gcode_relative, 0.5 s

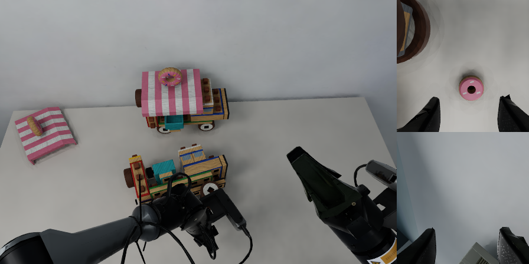R 182 -127 455, 66 63 41, 63 -17 -75, 45. L 211 -3 59, 9 -17 -98, -87 -49 1, 42. Camera 14 15 800, 54 -3 -84, -5 -100 0

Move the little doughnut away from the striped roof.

T1 G91 G1 X0.0 Y0.0 Z0.0 A0.0 B0.0 C0.0 S45.3
T2 G91 G1 X-0.2 Y-0.6 Z-2.2 A0.0 B0.0 C0.0 S42.7
